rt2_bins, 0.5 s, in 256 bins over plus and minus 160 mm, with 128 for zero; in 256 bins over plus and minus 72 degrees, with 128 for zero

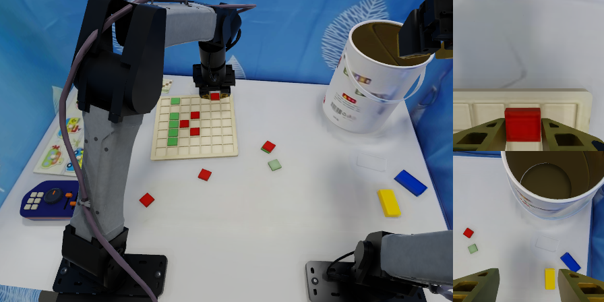R 274 -270 301, 44 1 -90, 0 -100 -2, 43. L 454 66 27, 20 3 -98, 10 -100 -1, 23. Camera -81 6 554, 55 3 -83, 4 -100 -1

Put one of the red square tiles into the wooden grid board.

0 128 128 128 128 128 128 133 128 128 128 128 128 128 203
